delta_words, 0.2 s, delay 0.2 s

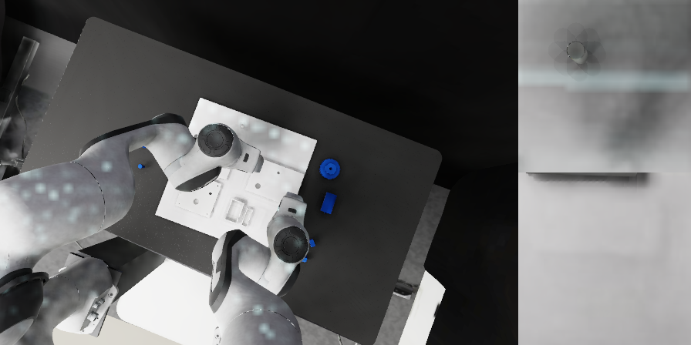R 60 868 -115, 0 100 0, 33 0 94, 49. L -88 866 88, 0 100 -1, 94 0 -34, 11. Camera 910, 0 100 5, 100 0 0

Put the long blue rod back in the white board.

R right 1 down 13 near 3 tipaway 0 close 43 L right 7 down 12 tipaway 0 close 11
